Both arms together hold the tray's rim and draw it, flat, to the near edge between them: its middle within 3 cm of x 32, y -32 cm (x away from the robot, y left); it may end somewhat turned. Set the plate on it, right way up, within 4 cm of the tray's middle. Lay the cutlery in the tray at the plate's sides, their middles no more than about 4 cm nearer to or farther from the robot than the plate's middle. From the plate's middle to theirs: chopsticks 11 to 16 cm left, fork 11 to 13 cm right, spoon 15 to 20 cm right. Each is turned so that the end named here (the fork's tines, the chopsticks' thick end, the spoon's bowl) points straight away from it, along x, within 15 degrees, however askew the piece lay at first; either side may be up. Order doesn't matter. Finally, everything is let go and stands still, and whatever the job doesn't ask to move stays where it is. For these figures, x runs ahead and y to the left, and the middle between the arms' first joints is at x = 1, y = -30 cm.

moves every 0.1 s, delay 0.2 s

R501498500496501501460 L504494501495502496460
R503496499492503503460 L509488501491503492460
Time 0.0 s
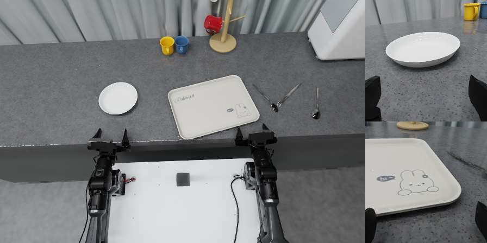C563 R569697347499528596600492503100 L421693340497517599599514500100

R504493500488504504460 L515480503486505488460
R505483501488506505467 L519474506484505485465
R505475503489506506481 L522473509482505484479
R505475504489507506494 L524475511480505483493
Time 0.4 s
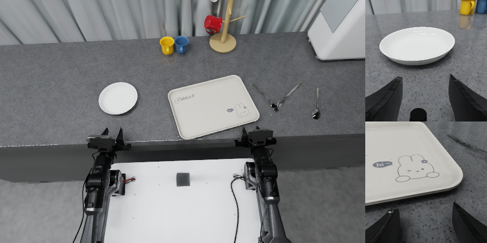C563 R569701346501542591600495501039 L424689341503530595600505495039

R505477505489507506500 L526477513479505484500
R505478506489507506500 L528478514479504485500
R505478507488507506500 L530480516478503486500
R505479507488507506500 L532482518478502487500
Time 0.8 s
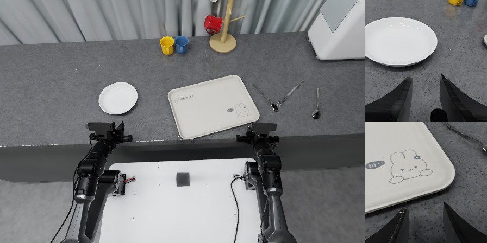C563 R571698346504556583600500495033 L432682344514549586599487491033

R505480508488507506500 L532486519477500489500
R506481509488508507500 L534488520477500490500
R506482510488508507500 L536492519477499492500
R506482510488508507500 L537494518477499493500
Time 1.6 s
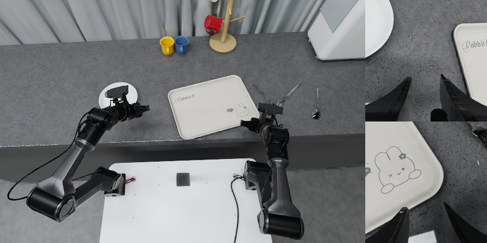C563 R574693350506580560597509478033 L454678359526580553594467503033

R506487511487507508500 L539506505481497499500
R506488510487507508500 L538508503481497500500
R506490510487507508500 L536509500482496502500
R506490509487507508500 L533510498483496503500
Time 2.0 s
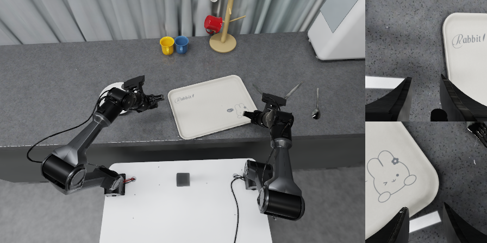C563 R576692354503589546595512470033 L467681365526589537594468512033

R504490505491505506500 L521504494487497502500
R503491504493504505500 L516503493490498502500
R502491503493504505500 L514501491491498502500
R502490503493504505500 L515500490491498502500
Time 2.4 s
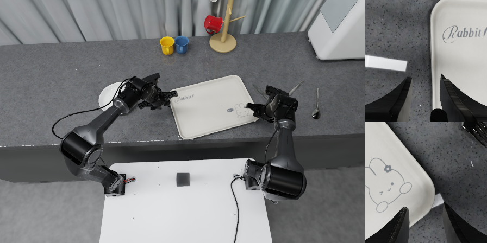C563 R579693358500594533591514462033 L478687367523594524594472520033

R502490501494504505500 L513499489491498503500
R501490500494503504500 L509497488492498502500
R500490499495502504500 L506495487494498502500
R499490498496502504500 L503494487495499502500
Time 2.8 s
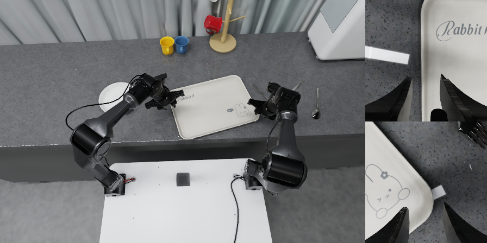C563 R580693360497596528590514458033 L483690368521596518594476523033

R499490497496502503500 L503493486495499502500
R499489497496501503500 L502492487495499502500
R499489497496501503500 L502492487495499502500
R498489496497501503500 L500491487495499502500
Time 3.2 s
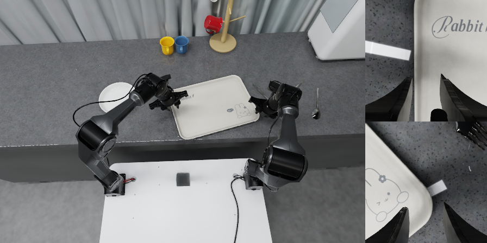C563 R581693361496597524589515456033 L486692368519597515594477525033

R497489495498501502500 L497489487496499502500
R496488495 L495487487497499501500
R497488495 L494486486
R496488495 L494486487
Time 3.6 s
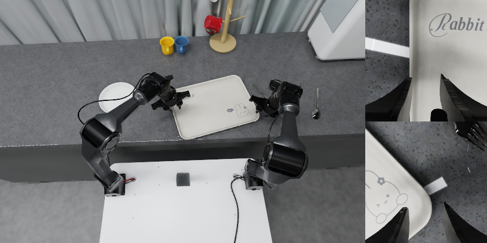C563 R581693361495597523588515455033 L487694368518597513594479526033

R497491495 L494486487
R497494495 L495487488
R498496497 L497490491
R499497498 L498495494
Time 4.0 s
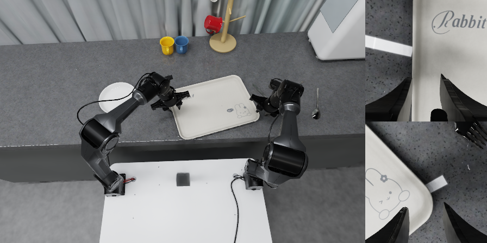C563 R580691360494598521588515454033 L486692366518598512594479527033

R500498499 L499499497
hold
hold
hold
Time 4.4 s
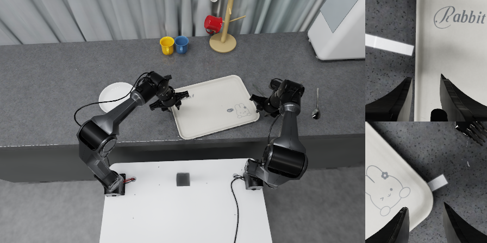C563 R580691360494598521588515454033 L486690365518598512594480527033

hold
R500510500495500501500 L500511500497501503500
R500518500491500502500 L500519500495501505500
R500523500489500502500 L500524499494501506500
R500519499490499502500 L500521500495501505500
R500517499492499501500 L500518500497501504500
R501515498494499500500 L499516500497500503500
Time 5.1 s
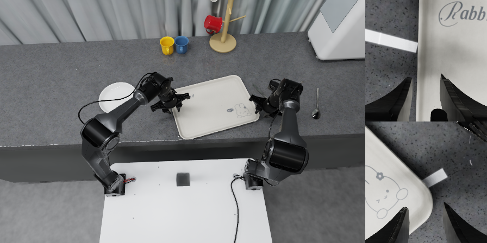C563 R580695360491599514587514452033 L486695365514599507595485528033

R501514498494499500500 L499515500498500503500
R501514498495499500500 L498516500498500503500
R501515497495499500500 L499516500498500503500
R501515497496499499500 L499515501
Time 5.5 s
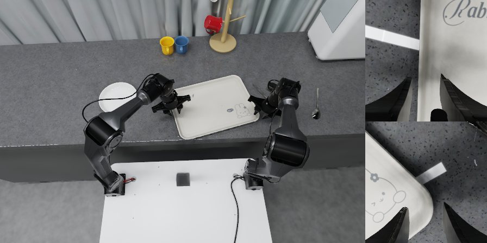C563 R580698361490599510587514452033 L486698364512599504595487528033

R501515497496499499500 L499515502
R501513497497499499500 L498513502
R501510497497499499500 L498510502
R500508496497499499500 L498508501
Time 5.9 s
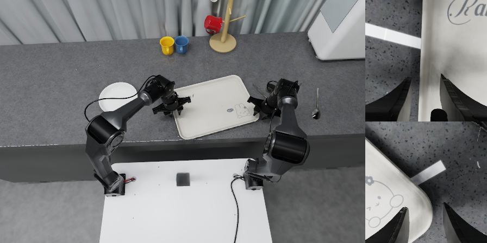C563 R580700361490599509587513452033 L486701364511599503595488528033

R500508496497499500500 L498507501
R500508496497499500500 L498507501
R501507496497499499500 L499506502
R501505497 L499505501
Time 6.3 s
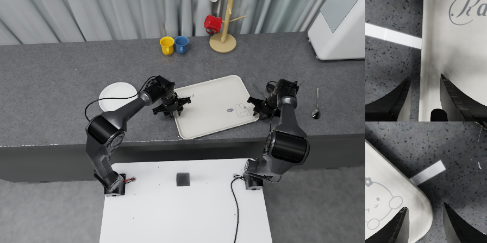C563 R580701361490599509587513452033 L486702364511599503595488528033

R501503498 L499503501
R500502499
hold
hold
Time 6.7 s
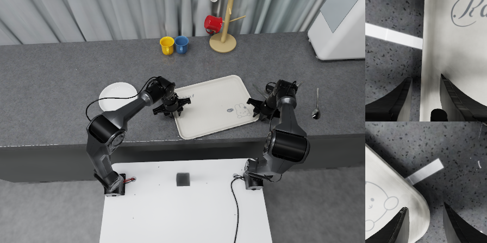C563 R580702360491599507587511452033 L486703364510599503595489528033

hold
hold
R500500500500500500468 L500500500499501500467
R500500500500500500468 L500500500499501500467
R500500500500500500484 L500500500500501500482
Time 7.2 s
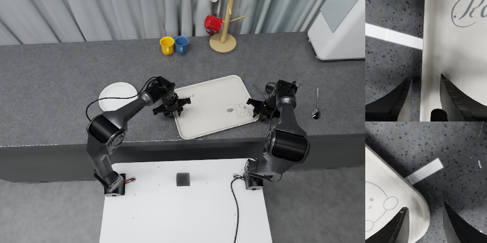C563 R580702360491599507587511452017 L486703364510599503595489528018

R500500499500500500493 L499499500500500500488
R500500499500500500492 L499499500500500500488
R500500500500500500492 L499500500500500500488
R496499499 L496499501
R493499497500501500492 L493499501500501500490
R487498495500503500492 L487498502500502500490
R482498493500504501492 L483498502500503500490
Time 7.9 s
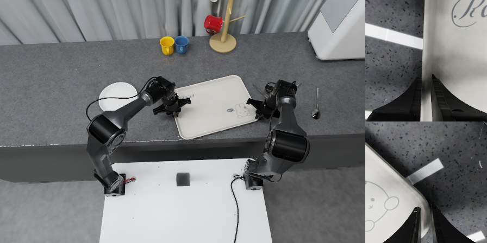C563 R580702360491599507587511452009 L486703365510599503596489527012

R477498491500505501492 L478498503500504500490
R474498489500505501492 L476498503500504500490
R472498489500506501492 L474498504500505500490
R472498489501506501492 L474498504500505500490
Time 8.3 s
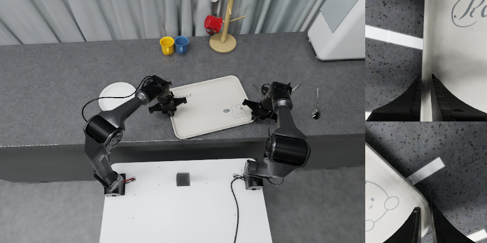C563 R573702357491599507585511449009 L479703366510599503597490523012

R472498490501506501492 L474498505500505500490
R472498490501506501493 L475498505500505500490
R472498491500506501493 L475499504500505500490
R472498491501506501493 L475498504500505500490
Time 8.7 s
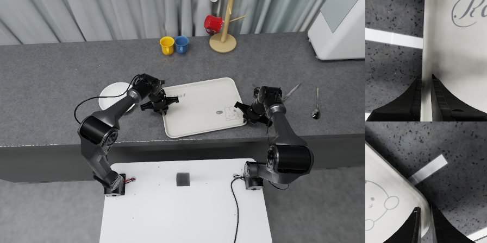C563 R564702354491599507582511444009 L471703368510599502598490517012

R473498491501507501493 L476498504500505500490
R473498491500507501493 L476499504500505500490
R473498492500506501493 L477499504500504500490
R476498493501506501493 L479499503500504499490
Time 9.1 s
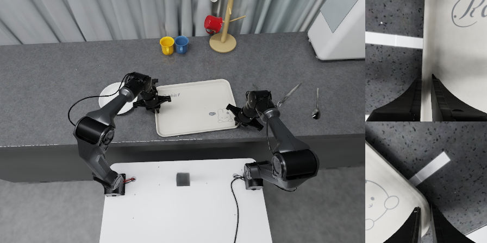C563 R554702350491599507579511440009 L462703370510600501599490511012

R482498494501505500493 L484498501
R485499496501504500493 L487499500500502499490
R488499497501504500493 L490499500
R489499498501504500493 L491499500500501499490
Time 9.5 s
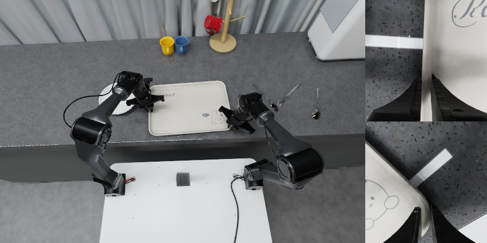C563 R547702347491599507577511437009 L456703372510600501599490507012

R491499498501504500493 L493499500
R494499500501503500493 L495499500500501499490
R495499500 L496499500
R494500500501503500493 L495499500
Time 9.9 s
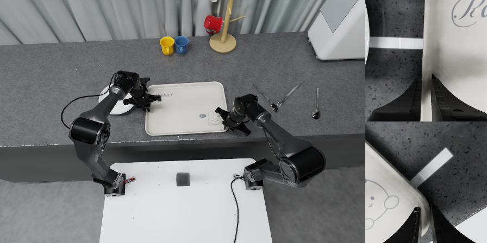C563 R544702346492599507575511435009 L453703372510599501599490505012

R493500500 L494500500499500499490
R494500501 L495500500
R496500502 L497500499
R498500502 L498500498
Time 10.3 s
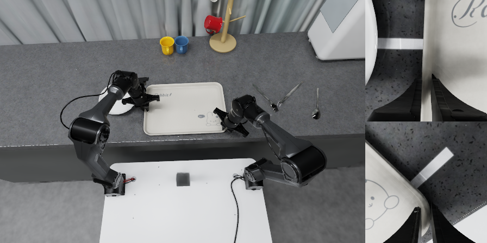C563 R542702345492599508574511434009 L452703373510599501599490503012

R500500503
R500500503
R500500503 L500500498
R500500503
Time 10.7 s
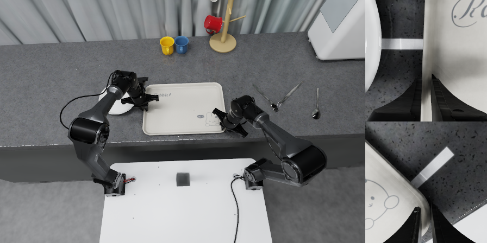C563 R541702345492599508574511434008 L451703373510599501599489503012

R500500503
R500500503
R500500503
R500500502
R500500502
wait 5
R500500500500501501523 L501500499500500500519
R500500500500501501523 L500500499500500500519
R500500499499499500515 L500500500500501500514
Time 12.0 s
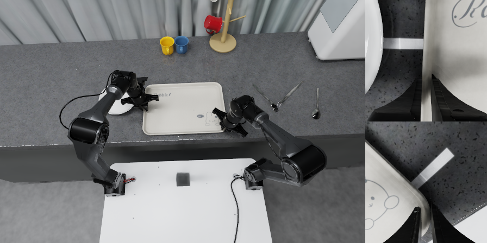C563 R541702346492599509573512433015 L451703373511599501599489505016

R500500497499497500500
R500500497499497500500 L500499501501503501500
R500499497499497500500
R500499497
